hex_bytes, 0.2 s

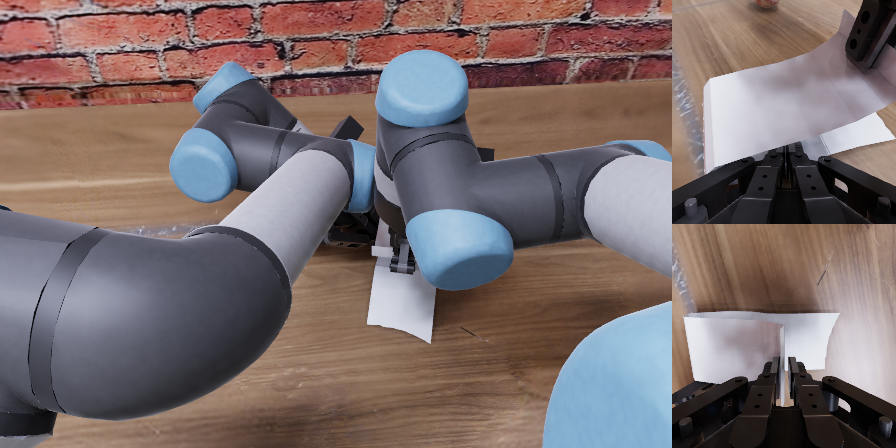R 80 699 537, 3 99 16, -15 16 -98, 8. L 66 777 613, 71 61 -34, -44 1 -90, 1. Camera 799, 0 77 64, 100 0 0

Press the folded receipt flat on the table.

7FB85D86081D7FC806FFF800800800800800800FFF
